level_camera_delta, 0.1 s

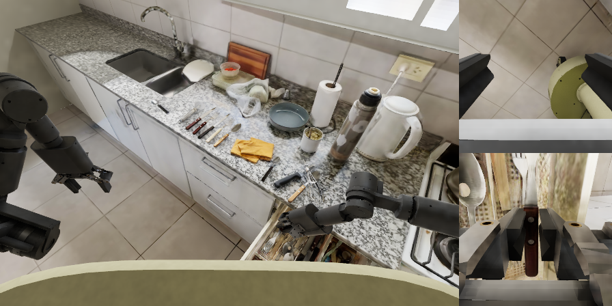R 194 777 329, -31 91 26, -71 -41 58, 12. L -409 564 352, 1 100 -2, 100 -1 2, 78. Base. Camera 688, 0 75 66, 100 0 0

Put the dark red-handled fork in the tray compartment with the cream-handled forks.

R501503500500500500488 L500500500 B500500500
